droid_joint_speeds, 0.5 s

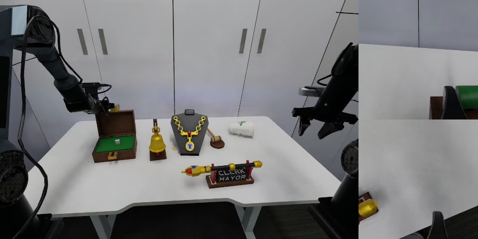R joints -23 81 -32 3 29 -3, 232 -397 221, 23 -9 -97, -36 -93 0, 48. L joints 2 126 -60 -6 -34 4, 531 345 186, 87 10 -49, 11 -99 0, 37. Camera -175 34 505, 87 -5 -48, -6 -100 0

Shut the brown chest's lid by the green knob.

[0.00, 0.00, 0.00, 0.00, 0.00, 0.00, 0.52, 0.00, 0.05, -0.04, 0.02, -0.02, -0.01, 1.00]
